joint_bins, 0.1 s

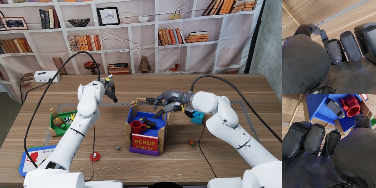R joints -44 -41 -24 -134 -25 -42 48, 493 -36 222, -12 50 -86, -98 9 19, 50, tips -66 -134 233, -64 -196 232, -28 -136 138, -7 -141 132, 7 -152 120. L joints 34 26 25 -104 64 24 -50, 642 156 164, 3 -12 -99, 94 35 -2, 16, tips -60 154 218, -62 180 219, -32 148 126, -15 158 120, 5 162 111. Camera -182 47 963, 73 -2 -68, -4 -100 -1

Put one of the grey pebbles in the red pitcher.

125 126 131 127 128 128 127 139 128 128 128 128 128 128 128 128 128 128 128 128 128 128 128 129 128 129 123 129 130 126 35 128 128 128 128 128 128 128 128 128 128 128 128 128 128 128
